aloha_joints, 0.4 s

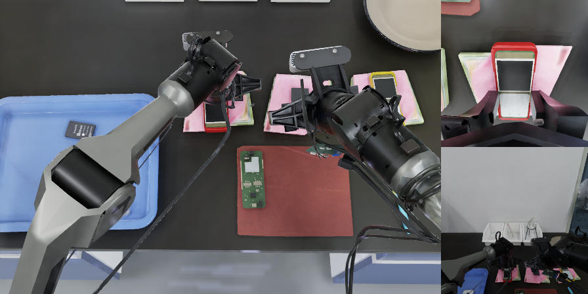R joints 29 89 -65 -14 42 27, 355 -143 163, 52 8 -85, -16 99 0, 61. L joints -36 135 -114 11 61 -44, 441 15 44, 29 1 -96, -5 100 -1, 41. Camera 5 -2 854, 38 1 -93, 0 -100 -1
[-0.634, 2.356, -1.994, 0.184, 1.073, -0.764, 0.48, 0.501, 1.553, -1.135, -0.245, 0.732, 0.479, 0.73]

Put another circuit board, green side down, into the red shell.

[-0.634, 2.351, -1.979, 0.185, 1.064, -0.765, 0.74, 0.501, 1.553, -1.135, -0.245, 0.732, 0.479, 0.73]
